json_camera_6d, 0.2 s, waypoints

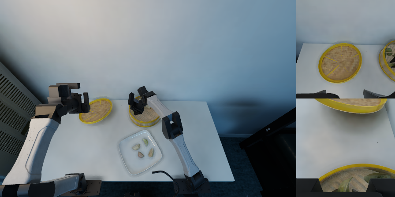R -93 111 1005, -68 46 57, 2 -76 64, 26. L -359 54 710, -4 -16 99, 100 -1 4, 74. Camera 893, 3 -63 -77
{"right": {"position": [-0.093, 0.111, 1.005], "rotation": [-0.731, -0.450, -0.512, 0.020, -0.765, 0.644], "gripper": 0.026}, "left": {"position": [-0.359, 0.054, 0.710], "rotation": [-0.007, -0.988, -0.157, 0.999, -0.013, 0.038], "gripper": 0.074}}

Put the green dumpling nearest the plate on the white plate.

{"right": {"position": [-0.091, 0.071, 0.944], "rotation": [-0.705, -0.421, -0.571, 0.015, -0.814, 0.581], "gripper": 0.020}, "left": {"position": [-0.359, 0.054, 0.711], "rotation": [-0.007, -0.988, -0.157, 0.999, -0.013, 0.038], "gripper": 0.074}}
